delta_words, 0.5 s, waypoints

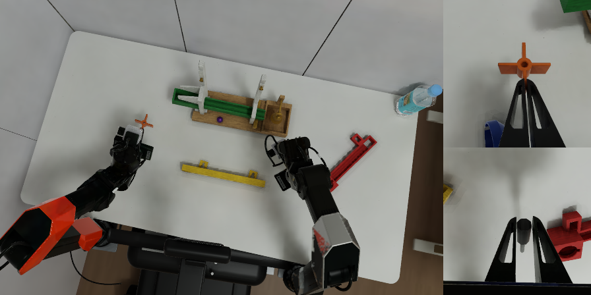R 217 972 95, 10 98 17, 86 -17 47, 14. L -234 948 215, 16 52 84, 94 17 -28, 3. Camera 1047, 1 98 18, 100 -1 0

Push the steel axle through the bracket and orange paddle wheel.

R left 82 up 16 away 22 tipaway 23 ccw 25 tipleft 2 close 14 L right 6 up 45 away 62 tipaway 6 cw 29 tipleft 11 close 3
